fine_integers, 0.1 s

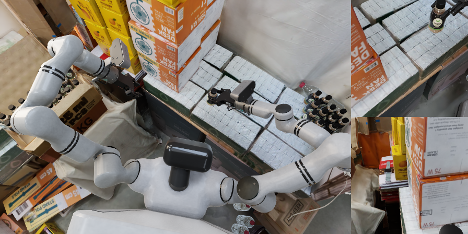R 402 -88 226, 45 68 -58, 83 -55 0, 41. L 312 227 328, 20 -43 -88, -91 -42 0, 45. Camera -85 -4 1073, 38 7 -92, 19 -98 0
40248,-8822,22639,-21686,-11604,-11225,4081,31152,22659,32841,23736,-15167,5992,4491

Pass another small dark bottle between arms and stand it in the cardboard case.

38636,-5883,23621,-20511,-12902,-10626,0,32152,19548,32742,22582,-16567,5526,4540
